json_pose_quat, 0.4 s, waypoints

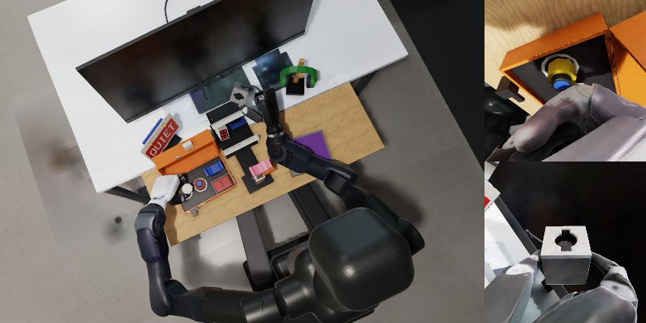R 590 -24 257, 82 57 -4, 43 -59 68, 45, tips 17 87 173, 17 147 187, 0 92 117, -19 97 120, -36 104 117. L 422 265 87, -18 -48 -86, 93 -36 1, 32, tips -3 92 164, -3 144 176, 10 97 113, 24 100 112, 41 104 109. Camera 177 167 1456, 18 -8 -98, -44 -90 0
{"right": {"position": [0.590, -0.024, 0.257], "rotation": [0.054, 0.560, 0.451, 0.692], "gripper": 0.045, "thumb": [0.017, 0.087, 0.173], "index": [0.017, 0.147, 0.187], "middle": [0.000, 0.092, 0.117], "ring": [-0.019, 0.097, 0.120], "little": [-0.036, 0.104, 0.117]}, "left": {"position": [0.422, 0.265, 0.087], "rotation": [0.154, 0.795, 0.545, -0.218], "gripper": 0.032, "thumb": [-0.003, 0.092, 0.164], "index": [-0.003, 0.144, 0.176], "middle": [0.010, 0.097, 0.113], "ring": [0.024, 0.100, 0.112], "little": [0.041, 0.104, 0.109]}}

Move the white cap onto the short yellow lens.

{"right": {"position": [0.590, -0.025, 0.257], "rotation": [0.053, 0.561, 0.451, 0.692], "gripper": 0.000, "thumb": [0.017, 0.086, 0.173]}, "left": {"position": [0.423, 0.277, 0.076], "rotation": [0.151, 0.799, 0.541, -0.215], "gripper": 0.000}}
